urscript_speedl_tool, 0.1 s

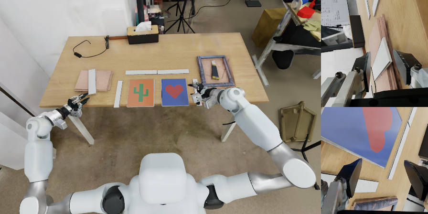R 160 807 646, -48 58 66, -34 -81 47, 60. L -448 839 628, 53 23 82, -12 97 -20, 31. Camera 886, -1 84 55, 100 2 0

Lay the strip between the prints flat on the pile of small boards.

speedl(in_tool([0.000, 0.000, 0.000, 0.00, 0.00, 0.00]), a=5) # right
rq_move(101) # right
speedl(in_tool([-0.004, -0.082, -0.085, 0.07, -0.01, 0.06]), a=5) # left
rq_move(99) # left
